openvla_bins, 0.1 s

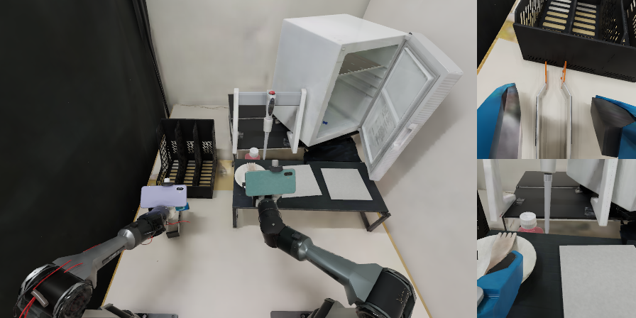R 75 71 838, -2 -46 89, 100 -1 1, 37. L -279 199 916, -9 -2 100, 98 -17 8, 95. Camera 885, 2 -69 -72

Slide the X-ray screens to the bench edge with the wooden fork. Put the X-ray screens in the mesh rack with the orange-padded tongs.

126 129 127 127 127 128 72 129 130 128 127 126 129 189
